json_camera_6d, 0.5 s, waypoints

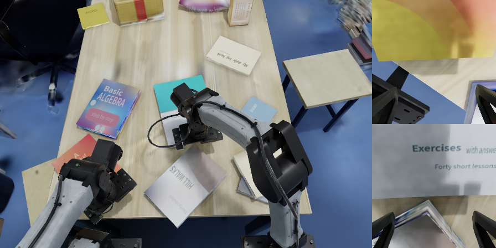R 34 60 869, -1 45 89, 97 -21 12, 98. L -205 218 766, 1 46 89, 70 -64 32, 98. Camera 842, -1 -47 -88
{"right": {"position": [0.034, 0.060, 0.869], "rotation": [-0.245, -0.869, 0.430, 0.969, -0.214, 0.120], "gripper": 0.098}, "left": {"position": [-0.205, 0.218, 0.766], "rotation": [-0.715, -0.614, 0.333, 0.699, -0.638, 0.323], "gripper": 0.098}}

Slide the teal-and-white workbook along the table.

{"right": {"position": [0.039, 0.077, 0.895], "rotation": [-0.243, -0.862, 0.446, 0.970, -0.217, 0.108], "gripper": 0.098}, "left": {"position": [-0.205, 0.218, 0.766], "rotation": [-0.716, -0.614, 0.333, 0.698, -0.639, 0.324], "gripper": 0.098}}
